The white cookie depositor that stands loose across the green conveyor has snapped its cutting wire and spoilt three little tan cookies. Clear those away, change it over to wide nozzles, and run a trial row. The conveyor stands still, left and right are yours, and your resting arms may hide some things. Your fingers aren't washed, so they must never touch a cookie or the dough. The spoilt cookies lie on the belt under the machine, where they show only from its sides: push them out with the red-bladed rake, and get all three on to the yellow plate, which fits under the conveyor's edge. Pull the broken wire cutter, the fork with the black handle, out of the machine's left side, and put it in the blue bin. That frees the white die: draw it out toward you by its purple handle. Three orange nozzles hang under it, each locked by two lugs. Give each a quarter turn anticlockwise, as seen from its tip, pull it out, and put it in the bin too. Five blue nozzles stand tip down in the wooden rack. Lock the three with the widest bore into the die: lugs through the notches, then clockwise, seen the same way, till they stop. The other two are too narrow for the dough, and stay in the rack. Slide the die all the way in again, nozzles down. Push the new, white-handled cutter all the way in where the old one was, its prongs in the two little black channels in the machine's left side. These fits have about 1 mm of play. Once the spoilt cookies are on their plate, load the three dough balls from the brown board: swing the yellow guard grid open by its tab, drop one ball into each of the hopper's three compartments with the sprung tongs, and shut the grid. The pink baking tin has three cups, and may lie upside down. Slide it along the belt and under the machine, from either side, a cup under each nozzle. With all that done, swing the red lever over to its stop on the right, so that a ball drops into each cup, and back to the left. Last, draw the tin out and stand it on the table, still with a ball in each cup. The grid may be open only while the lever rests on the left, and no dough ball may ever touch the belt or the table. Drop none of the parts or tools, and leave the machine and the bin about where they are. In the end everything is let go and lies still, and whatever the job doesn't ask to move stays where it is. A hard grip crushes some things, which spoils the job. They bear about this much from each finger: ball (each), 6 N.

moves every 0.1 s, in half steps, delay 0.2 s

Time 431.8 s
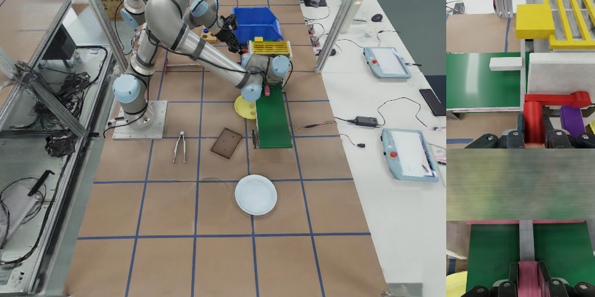C560 R559727478501586551600500498024 L526702513567574500499501400021

L500506498
L500506498
L500506498
L500506498
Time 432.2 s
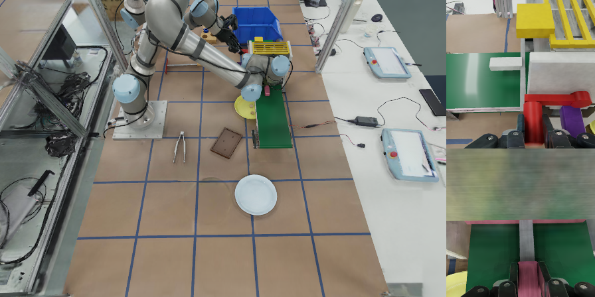C560 R559727478501586551600500498024 L526702513567574500499501400021

L500506498
L500506498
L500506498
L500506498
L500506498
L500506498
L500506498
L500506498
L500506498
L500504498500502502513
L500504498500502502513
L500504498500502502513
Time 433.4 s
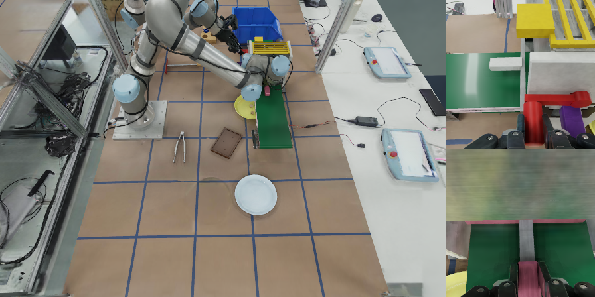C560 R559727478501586551600500498024 L527702513567574499499500400021

L500504498500500502513
L502502500500500500508
hold
hold
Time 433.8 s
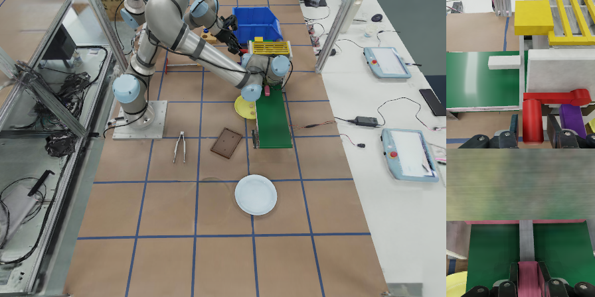C560 R559727478501586551600500498024 L526703513567575499498501400034

L478470498
L432420499
L408394502
L416408501
L438434503
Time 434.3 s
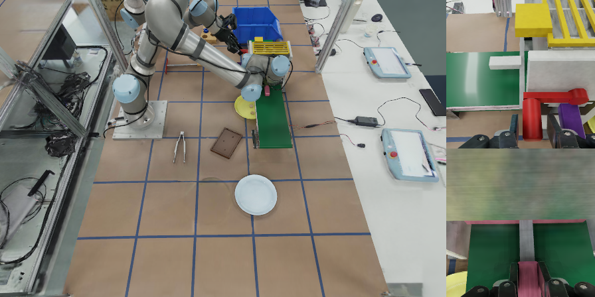C560 R559727478501586551600500498024 L524700513567574499498501400034

L462462503
L480482502
L488490500
L494496500
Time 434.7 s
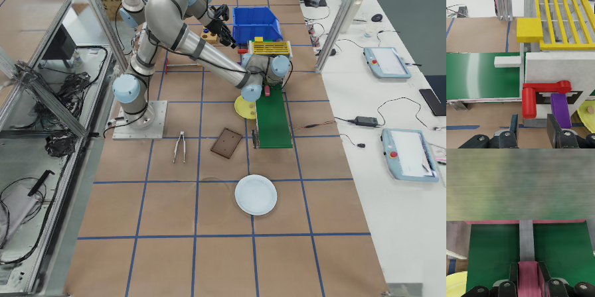C560 R559727478501586551600500498024 L516691513567574499498500400034

L496498500
hold
hold
hold
